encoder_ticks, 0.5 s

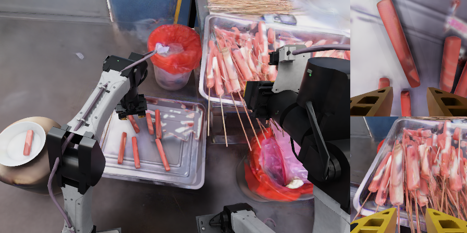R joints 0 65 109 -76 3 2, 247 -238 636, 86 -5 -52, -6 -100 0, 27. L joints -24 124 119 -86 0 -26, 379 58 322, -1 0 -100, 4 -100 0, 31. Camera -3 4 996, 47 -12 -87, -14 -99 6
2050,2784,3290,1188,2086,2072,27,1772,3461,3404,1075,2052,1748,31

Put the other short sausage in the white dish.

2050,2784,3290,1188,2086,2072,28,1712,3585,3625,983,2050,1643,32
